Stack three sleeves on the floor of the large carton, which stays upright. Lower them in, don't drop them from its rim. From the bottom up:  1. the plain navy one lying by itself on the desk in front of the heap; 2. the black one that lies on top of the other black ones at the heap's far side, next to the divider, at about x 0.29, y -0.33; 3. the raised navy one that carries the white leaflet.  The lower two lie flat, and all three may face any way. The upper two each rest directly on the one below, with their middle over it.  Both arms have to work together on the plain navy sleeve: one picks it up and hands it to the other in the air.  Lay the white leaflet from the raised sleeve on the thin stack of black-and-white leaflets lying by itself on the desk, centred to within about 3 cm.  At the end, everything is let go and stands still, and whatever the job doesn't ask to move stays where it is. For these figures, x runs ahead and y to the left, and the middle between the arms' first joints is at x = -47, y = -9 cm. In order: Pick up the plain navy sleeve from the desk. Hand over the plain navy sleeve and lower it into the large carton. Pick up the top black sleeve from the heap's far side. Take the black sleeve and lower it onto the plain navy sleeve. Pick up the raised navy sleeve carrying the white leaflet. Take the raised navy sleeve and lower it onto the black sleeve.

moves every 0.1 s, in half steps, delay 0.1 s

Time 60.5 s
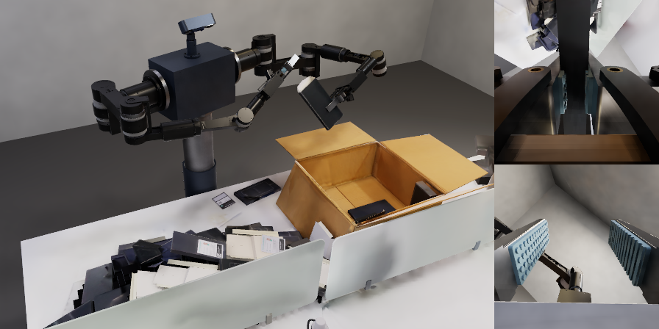C535 R545676684558459570534434433056 L580725661437541434542446427011

L597690442534468471500
L604688456532468467500
L609682468529472464500
L608668478526476462500
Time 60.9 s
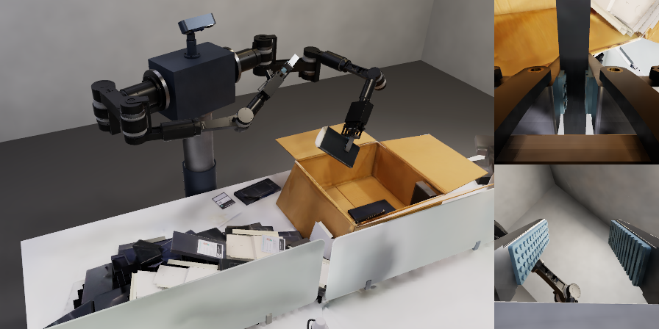C535 R545676684558459570534434433056 L602764649466568435550454426011

L605650484520478459500
L597630488516484461500
L587610490512490463500
L576592487509492463500
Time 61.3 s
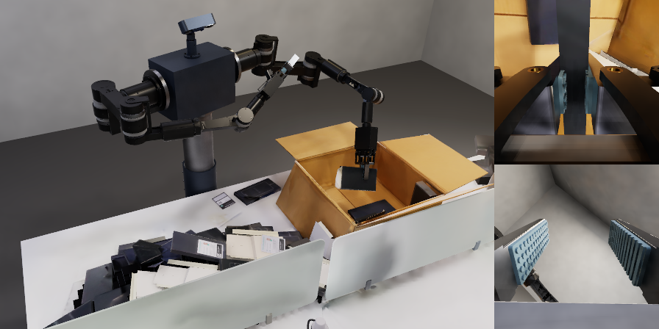C535 R545676684558459570534434433056 L624795646498582443547451427011

L562572488505496467500
L550556486504500471500
L537538485502500477500
L521526489501500484500
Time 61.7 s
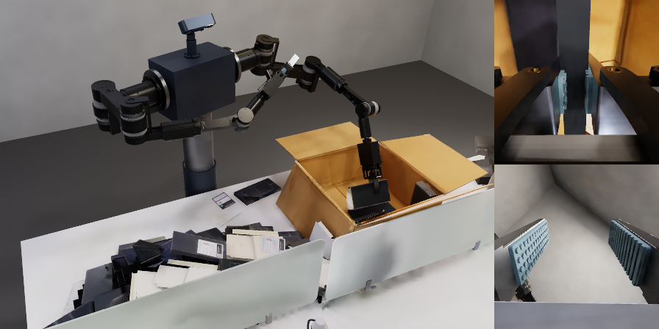C535 R545676684558459570534434433056 L637809643519583447537444426011

L511516494500500492500
L504506498
hold
hold
